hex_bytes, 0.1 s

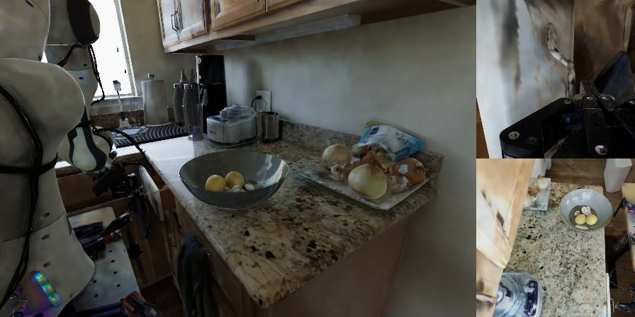R -446 486 863, 49 81 31, -70 58 -41, 0. Camera 348, -1 36 93, 100 3 0

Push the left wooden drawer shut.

8007998477FE7FB7F0FFF
